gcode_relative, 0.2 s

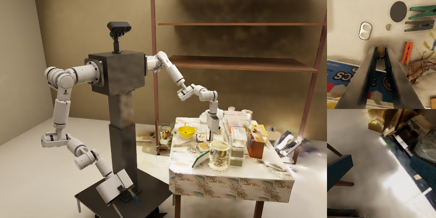R 513 -406 -54, 73 3 -68, 2 -100 -3, 94. L 520 341 15, 0 0 -100, 70 -72 0, 12. Base. Camera 1168 -974 761, -59 73 -34, 78 63 0

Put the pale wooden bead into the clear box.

T2 G91 G1 X0.0 Y0.0 Z0.0 A0.0 B0.0 C0.0 S3.6
